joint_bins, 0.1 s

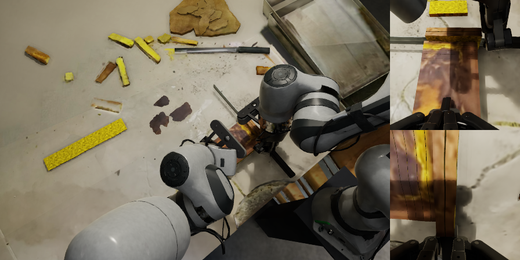R joints 85 -34 -94 -162 -49 133 38, 262 -270 38, -28 2 -96, 2 -100 -3, 17. L joints -1 29 -49 -140 -32 182 79, 344 -143 59, 1 -50 -87, -100 -2 0, 1. Camera 233 58 943, 24 -19 -95, -61 -79 0

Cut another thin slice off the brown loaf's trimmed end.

132 128 123 128 124 130 132 0 128 128 128 128 128 128 128 1
